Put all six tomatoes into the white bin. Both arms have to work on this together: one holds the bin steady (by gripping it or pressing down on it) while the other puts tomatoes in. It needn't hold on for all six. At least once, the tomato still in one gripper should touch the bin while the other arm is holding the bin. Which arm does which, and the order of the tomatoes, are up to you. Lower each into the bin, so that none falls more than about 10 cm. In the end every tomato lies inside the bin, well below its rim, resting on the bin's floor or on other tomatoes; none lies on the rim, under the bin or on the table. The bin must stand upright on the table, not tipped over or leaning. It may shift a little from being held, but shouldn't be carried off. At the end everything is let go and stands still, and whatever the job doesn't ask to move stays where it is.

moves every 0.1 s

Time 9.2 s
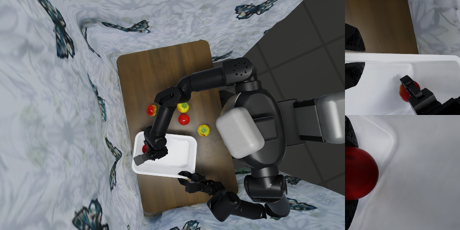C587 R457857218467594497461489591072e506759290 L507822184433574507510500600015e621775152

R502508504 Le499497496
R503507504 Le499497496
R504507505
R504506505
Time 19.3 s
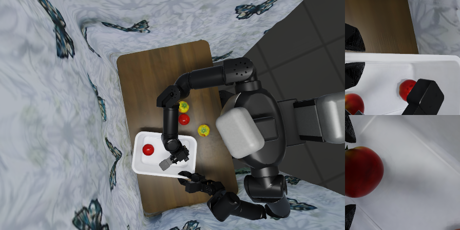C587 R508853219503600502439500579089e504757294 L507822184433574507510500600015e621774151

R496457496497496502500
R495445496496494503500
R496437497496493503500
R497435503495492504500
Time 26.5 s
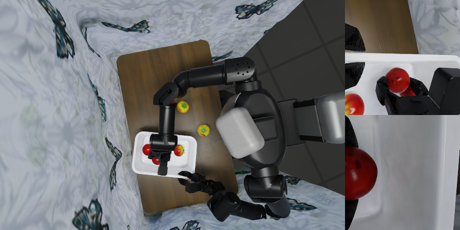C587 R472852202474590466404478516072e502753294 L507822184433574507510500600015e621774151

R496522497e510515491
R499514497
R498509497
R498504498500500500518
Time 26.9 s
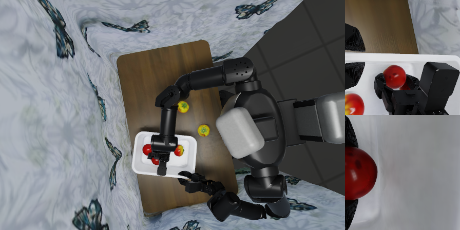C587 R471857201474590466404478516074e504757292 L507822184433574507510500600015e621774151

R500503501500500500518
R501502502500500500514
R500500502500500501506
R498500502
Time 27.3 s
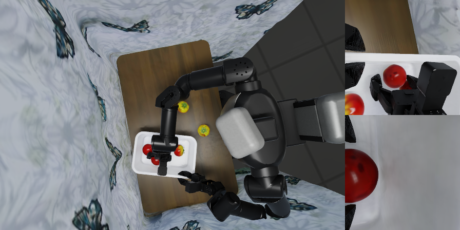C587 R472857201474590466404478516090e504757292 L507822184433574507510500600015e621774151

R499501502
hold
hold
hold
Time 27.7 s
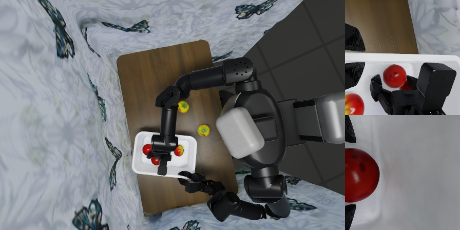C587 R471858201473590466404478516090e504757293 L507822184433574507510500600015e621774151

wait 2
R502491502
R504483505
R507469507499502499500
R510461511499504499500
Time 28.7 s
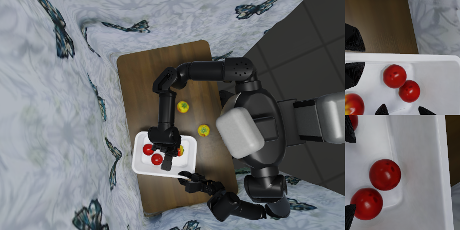C587 R482830216472592471407482532090e501755309 L507822184433574507510500600015e621774151

R524453530498512496500
R525456533498513496500
R526465541498514496500
R527471546498514496500
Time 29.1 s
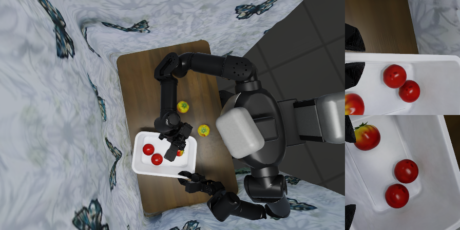C587 R492814232472593475415488551090e503755324 L507822184433574507510500600015e621774151

R529483550498514496500
R530492552498514496500e518489557
R531504555499514495500e524487559
R529511556500513496500
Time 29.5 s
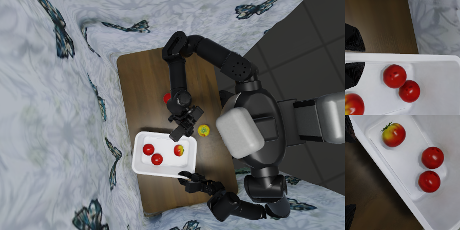C587 R503812254472594479427493568090e511751347 L507822184433574507510500600015e621774151

R528520554499512495500
R528524552499512495500
R524529551500512496500
R525533548499510496500
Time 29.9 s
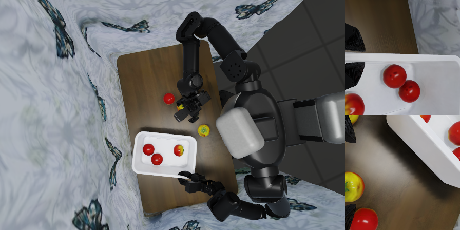C587 R512822274473594481440498580090e528748367 L507822184433574507510500600015e621774151

R521536543500508496500
R518537537501506497500
R511534522501504498500
R506531513
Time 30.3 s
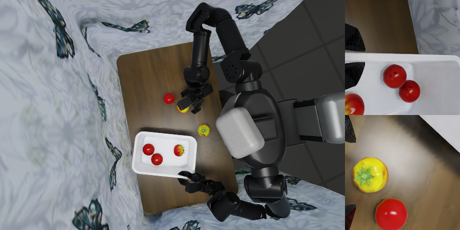C587 R517836287474595484446499584090e539743375 L507822184433574507510500600015e621774151

R502517504
R502506501
R500500498
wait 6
R496510498
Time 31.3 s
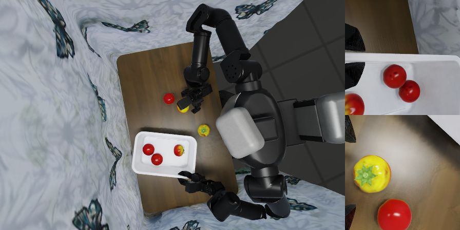C587 R517839287475595484446500584090e539745375 L507822184433574507510500600015e621774151

R493520496499499500500
R492531495
R491537495
R493535495
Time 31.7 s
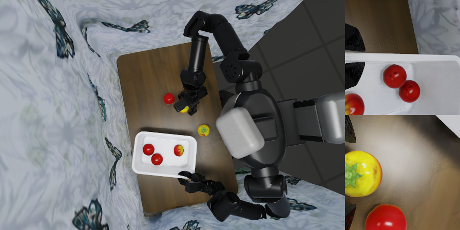C587 R512851284475595483445500584090e537751371 L507822184433574507510500600015e621774151

R495529497
R498520498
R499515499
R500508500
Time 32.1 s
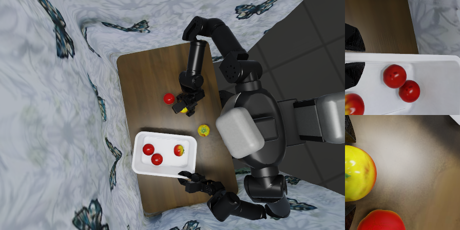C587 R511859283475595483445500584090e536755368 L507822184433574507510500600015e621774151

R501503501
hold
hold
R501501500500500500494
R501501500500500501494
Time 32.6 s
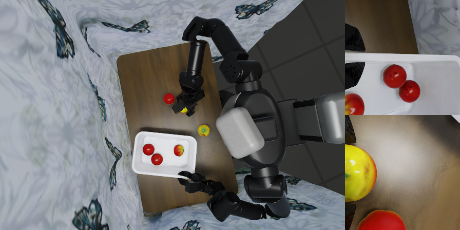C587 R511859283474595483445500584088e536756368 L507822184433574507510500600015e621774151

R501501500500500500487
R501501500500500500487
R500497500500500500487
R499495500500500500487
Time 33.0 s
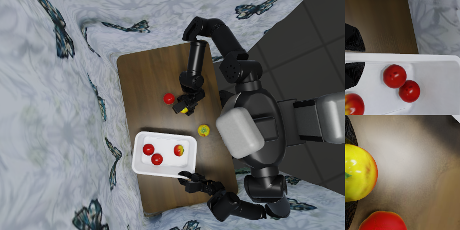C587 R512859283475595483445501584074e536755368 L507822184433574507510500600015e621774151

R498484498500500500487
R496475496500500501487
R492463488500499501487
R491456484500498500494
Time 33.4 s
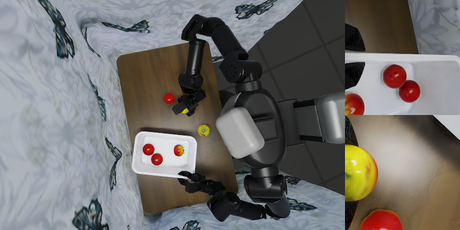C587 R512848281477596484444501583072e533753368 L507822184433574507510500600015e621774151

R486448475500497501494
R485444470501497500494
R483444464500496500504
R480445463500496501500e466502470
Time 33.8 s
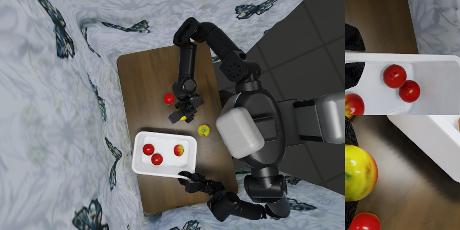C587 R508827270480597485440500580072e522752360 L507822184433574507510500600015e621774151

R480449461501495500500e461498462
R480451458501495499500
R478458454502495500500
R477464450502495499500
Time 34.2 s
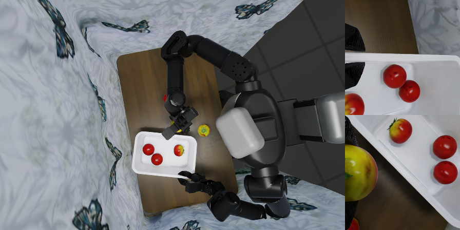C587 R502809252485598486435500576072e507750342 L507822184433574507510500600015e621774151

R477479446502495498500e463474442
R474491444502496499500e470473439
R476512449503496499500
R476526453503495499500
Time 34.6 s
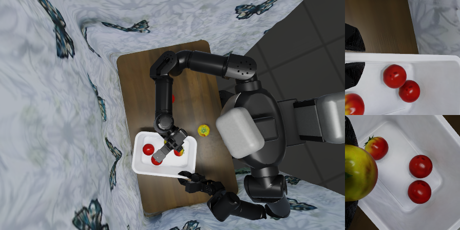C587 R493809230488599488429500570072e497743318 L507822184433574507510500600015e621774151

R479543466503496498500
R481552475503497498500e500501459
R486560488503498498500e504507469
R486560496504497499500
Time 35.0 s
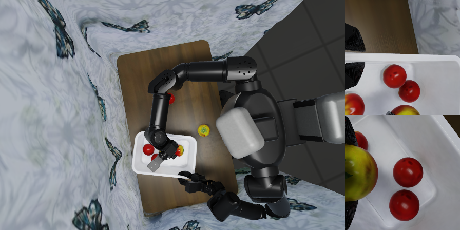C587 R486830220492599490425500566072e497746302 L507822184433574507510500600015e621774151

R491558502503498498500
R494553502
R496544503
R499538502
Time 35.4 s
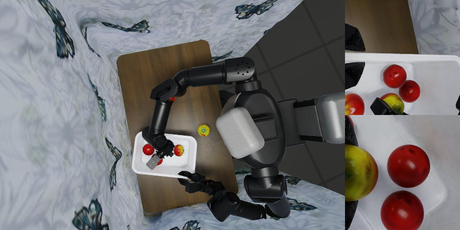C587 R484850220493599491424500565072e501752296 L507822184433574507510500600015e621774151

R499529501
R500523501
R500515500
R500511500
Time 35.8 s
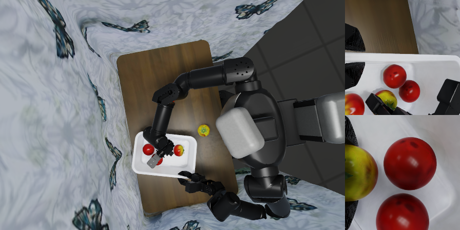C587 R483858220493599492424500565072e503755293 L507822184433574507510500600015e621774151

R499505500500499500518
R500501501500499500518e503505499
R499500501501500501515e503505500
R500500499500501500506
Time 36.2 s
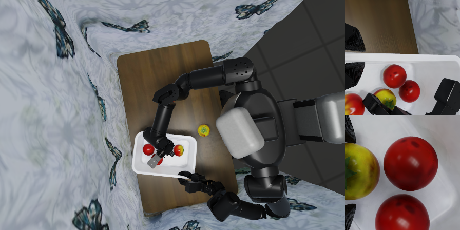C587 R483858221493599492424499564089e503756293 L507822184433574507510500600015e621774151

hold
hold
hold
hold
R499491500
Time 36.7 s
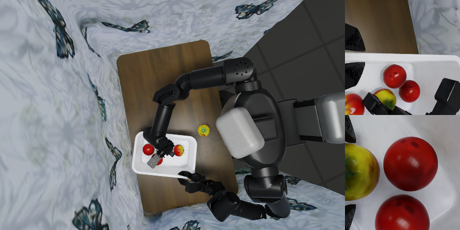C587 R484858221493599492424500565089e503756293 L507822184433574507510500600015e621774151

R500483500
R500469499
R500460499
R500447497499501501500
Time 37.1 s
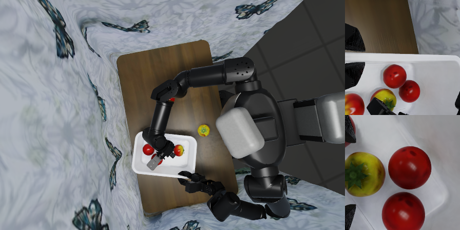C587 R485845220493600493424500565089e501752296 L507822184433574507510500600015e621774151

R501440498499502501500
R502437503498504502500
R502438509497505503500
R505447524497505503500
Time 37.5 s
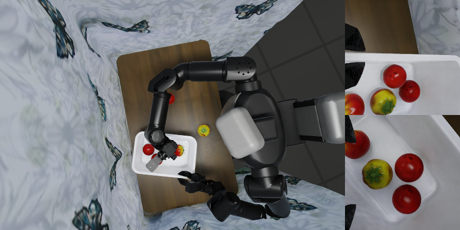C587 R486820223490599491429499570089e497746307 L507822184433574507510500600015e621774151

R507454536497506503500
R509472550498508503500
R510485557497508504500e509484568
R512501561498508503500e517485570
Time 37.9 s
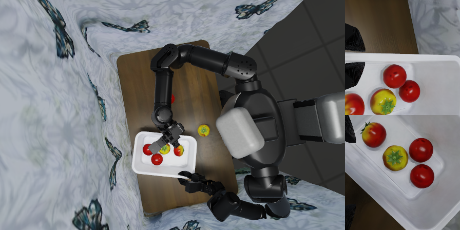C587 R489810243484598488438499578089e500742331 L507822184433574507510500600015e621774151

R510508563499508504500
R512516561498508503500
R512520560498508503500
R511523559498508503500
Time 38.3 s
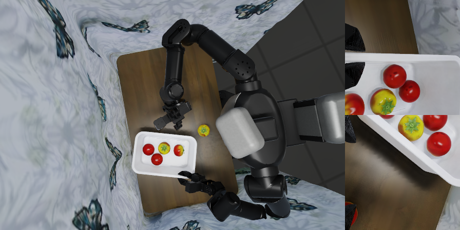C587 R492816267477597487447499585089e513740356 L507822184433574507510500600015e621774151

R511525558498508502500
R510528558498507501500
R510531557499507501500
R509533551500506501500
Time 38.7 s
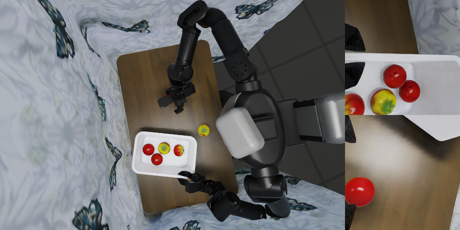C587 R494827289472595486456500590089e531736373 L507822184433574507510500600015e621774151

R509534543500504500500
R505531529
R502529520
R501517509
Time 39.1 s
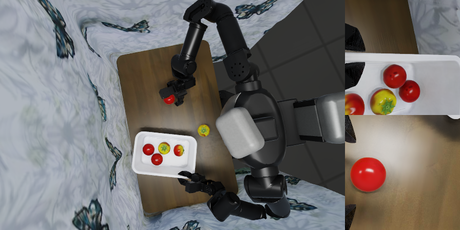C587 R494838299471595487458500591089e538735377 L507822184433574507510500600015e621774151

R503507504
R502501499
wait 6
R498510499
R496521498
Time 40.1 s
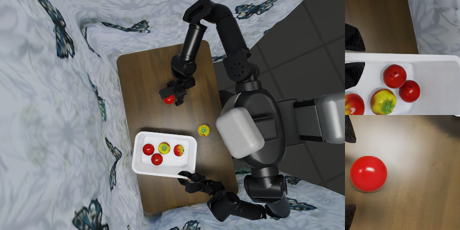C587 R494841299471595487458500591089e537736376 L507822184433574507510500600015e621774151

R494532498500499499500
R492537497
R492534497
R494529498
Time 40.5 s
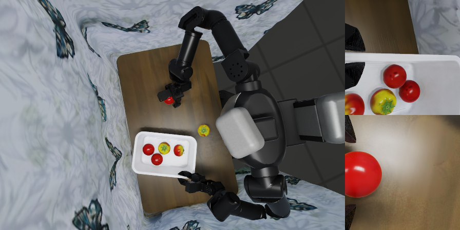C587 R491854297472595487457500590089e532743372 L507822184433574507510500600015e621774151

R495520499
R496514500
R498507500
R500503501
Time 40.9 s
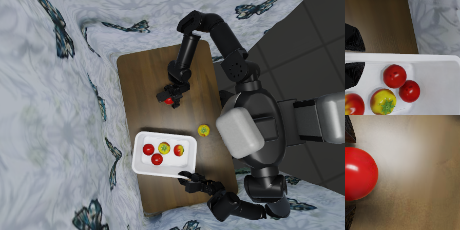C587 R490859297472595487457500590089e531746370 L507822184433574507510500600015e621774151

hold
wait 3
R499500500500500500494
R499500500500500500494
R500500500500500500487
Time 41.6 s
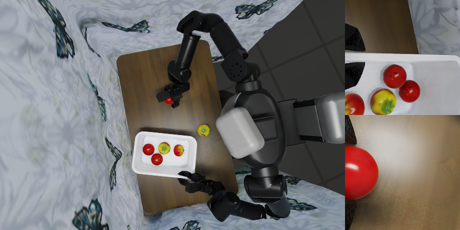C587 R489859297472595487458500591084e531746370 L507822184433574507510500600015e621774151

R500500500500500500487
R500497500500500500487
R500495499500500500487
R500485497500500500487
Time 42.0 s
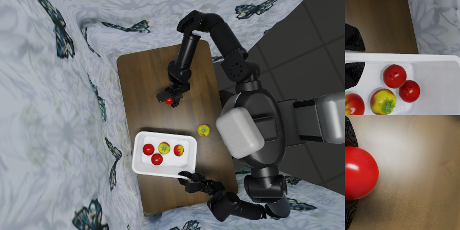C587 R490858297473595487457500590072e531745370 L507822184433574507510500600015e621774151

R500475495500500500487
R498463486500498501487
R497457479500496501494
R496451468499493502494
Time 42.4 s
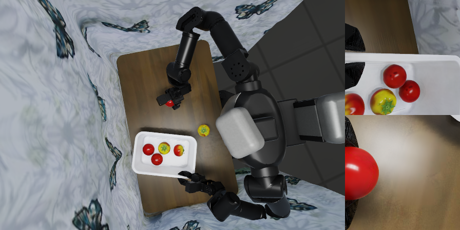C587 R491844291474596487454500589071e529742370 L507822184433574507510500600015e621774151

R495449462499492502494
R496449456498490502504
R494450455498489502500
R494452453498489502500e473504476
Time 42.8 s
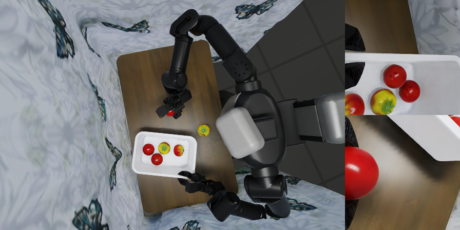C587 R492825274476595482441500581071e520740363 L507822184433574507510500600015e621774151

R493453452498488503500e471504471
R494458449498488502500
R493460448498488502500
R494468444498487502500
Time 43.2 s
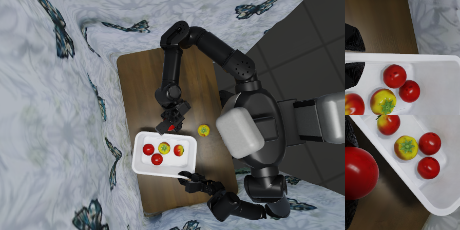C587 R491810254479595476428501569071e507741348 L507822184433574507510500600015e621774151

R495475442499487502500
R499491440499487502500
R501505440499488502500
R505524447500488500500
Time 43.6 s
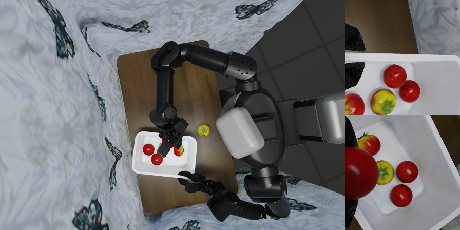C587 R491808229481594470416500554071e498742327 L507822184433574507510500600015e621774151

R506535452500488500500
R507546460500489500500e503528459
R509550463500489500500e508530462
R510553467500491499500
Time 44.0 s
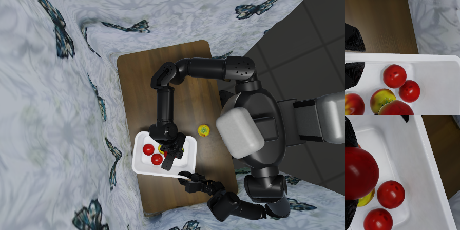C587 R493826212485593467408500539071e499750310 L507822184433574507510500600015e621774151

R509553470500491500500
R508553477500493500500
R506549481500494500500
R504543488501496500500
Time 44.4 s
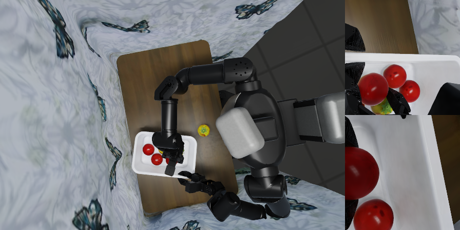C587 R495846202489593464405500530071e503757299 L507822184433574507510500600015e621774151

R503536491501498500500
R502528494
R501522496
R500515498
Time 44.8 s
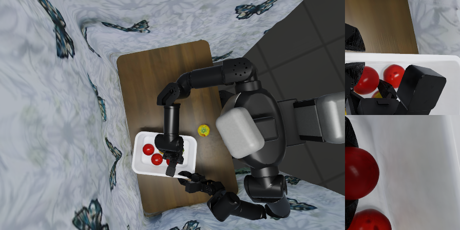C587 R496856199489593465404499529071e505760295 L507822184433574507510500600015e621774151

R500510499
R500505500500500500519
R501502500500500500519e503505500
R501500500500500500516e503505501
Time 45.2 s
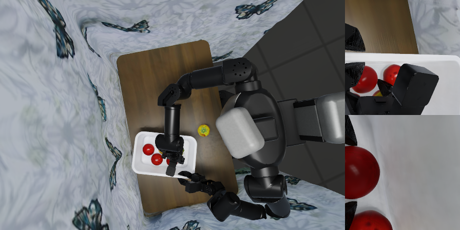C587 R496858200489593465404499528085e506761294 L507822184433574507510500600015e621774151

R501499499499500499507
hold
hold
hold
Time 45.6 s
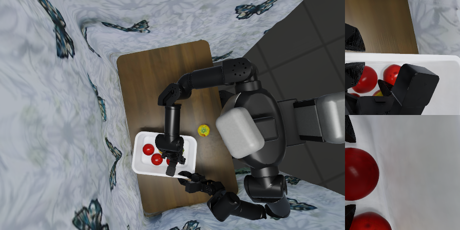C587 R496858199489593465404500528090e506762295 L507822184433574507510500600015e621774151

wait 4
R501491502
R501483504
R501470508
R501461512499499501500
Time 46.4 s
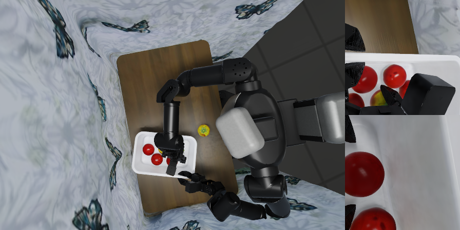C587 R497850203490593465404500528090e504760300 L507822184433574507510500600015e621774151

R502451518497497501500
R504445524496496501500
R507445531495496501500
R511448533494496501500e499490547
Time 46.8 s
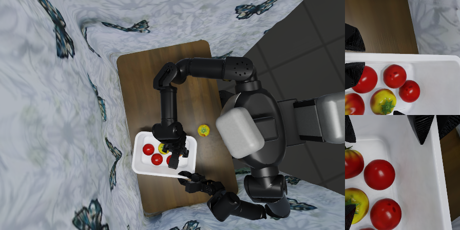C587 R500829214491591460403501523090e501754315 L507822184433574507510500600015e621774151

R518454536494495501500e504494549
R524457537494494501500
R531467541494494501500
R535475542494494502500
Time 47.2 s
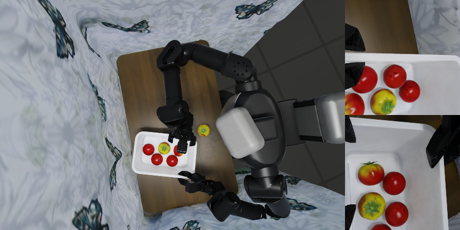C587 R510813230493587451401501515090e505750337 L507822184433574507510500600015e621774151

R543491543494494501500
R545503543494494501500
R547519542495495500500
R546527538496495499500e556501553
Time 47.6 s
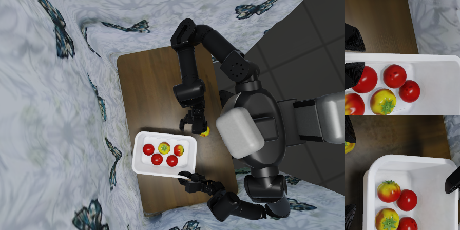C587 R525816246495582443400498507090e521749360 L507822184433574507510500600015e621774151

R548537536497495498500e557497546
R547542532497496498500
R545546527499496497500
R541546521499497496500
